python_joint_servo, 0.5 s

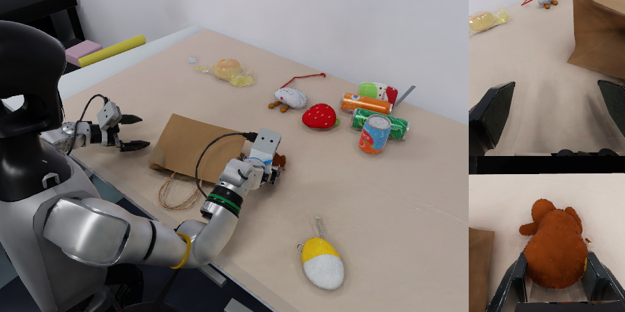R joints -51 -20 7 15 24 59 5, 430 -109 16, 73 24 -63, 31 -95 -1, 41. L joints 10 31 15 -25 -16 20 -27, 292 205 36, 90 -34 -28, -40 -90 -18, 82. Camera -70 -476 640, 53 50 -69, 69 -72 0
right.servo_j([-0.882, -0.354, 0.122, 0.270, 0.413, 1.025, 0.092])
right.gripper.move(0.041)
left.servo_j([0.171, 0.546, 0.258, -0.434, -0.286, 0.342, -0.464])
left.gripper.move(0.082)

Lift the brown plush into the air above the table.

right.servo_j([-0.858, -0.440, 0.156, 0.119, 0.418, 1.022, 0.169])
right.gripper.move(0.033)
left.servo_j([0.152, 0.597, 0.314, -0.499, -0.372, 0.444, -0.510])
